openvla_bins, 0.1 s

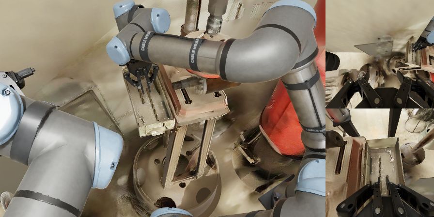R -64 -72 1090, 19 82 55, -96 28 -7, 22. L -269 63 602, -25 19 95, 84 -45 31, 88. Camera 907, 0 -58 -81

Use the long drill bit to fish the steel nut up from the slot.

128 128 128 128 128 128 63 128 128 128 128 128 128 253
